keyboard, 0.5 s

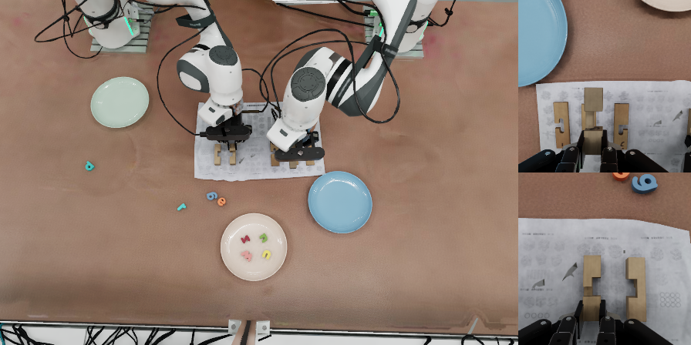R -88 1021 431, 0 96 -28, -100 -1 -3, 20. L 98 919 381, 0 100 0, -100 0 -4, 20. Camera 1043, 0 95 31, 100 0 0

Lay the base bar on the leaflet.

R> z11 L> f1 s1 x20
